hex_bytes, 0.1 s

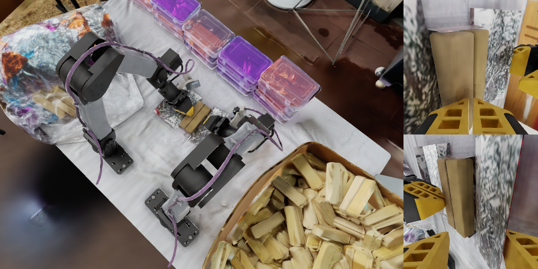R 32 844 255, -61 65 45, 51 76 -41, 46. L -44 855 316, 64 57 -51, 45 -82 -35, 0. Camera 893, 0 96 26, 100 0 0

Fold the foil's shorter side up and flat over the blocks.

7FB7AE8047FE7FF7F97E9800800800800800800FFF
